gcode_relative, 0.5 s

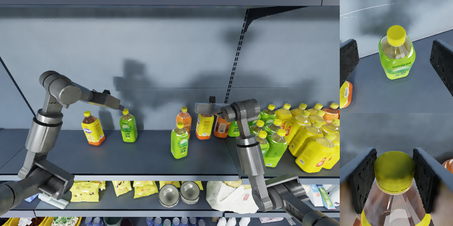R 742 -222 239, 89 -6 -44, -7 -100 -1, 31. L 686 255 274, 68 -25 -69, -35 -94 -1, 67. Base. Head 0 34. Camera 57 0 653, 83 -2 -55, -2 -100 0

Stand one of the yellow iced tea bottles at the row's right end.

T1 G91 G1 X25.4 Y0.3 Z-27.9 A-0.1 B-0.6 C-3.7 S0.0
T2 G91 G1 X0.0 Y0.0 Z0.0 A0.0 B0.0 C0.0 S66.5
M100 (base) 0.1 -0.1 0.2
